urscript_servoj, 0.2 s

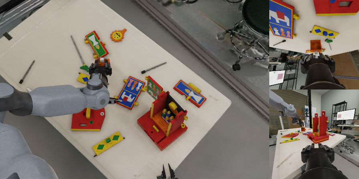R joints -59 64 -23 85 17 13 -12, 378 114 43, 55 81 -21, 83 -56 -1, 20. L joints 47 -22 19 -87 82 15 52, 484 619 84, 54 62 -57, -76 65 0, 30. Camera 106 -6 1335, 28 31 -91, 74 -67 0
servoj([-1.0363, 1.1161, -0.4054, 1.4782, 0.2921, 0.2232, -0.2019]) # right
rq_move(198) # right
servoj([0.8147, -0.3841, 0.3351, -1.5226, 1.4317, 0.2638, 0.9022]) # left
rq_move(169) # left

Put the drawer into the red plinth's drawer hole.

rq_move(201) # right
servoj([0.8171, -0.3806, 0.3362, -1.5237, 1.4315, 0.2637, 0.8933]) # left
rq_move(255) # left
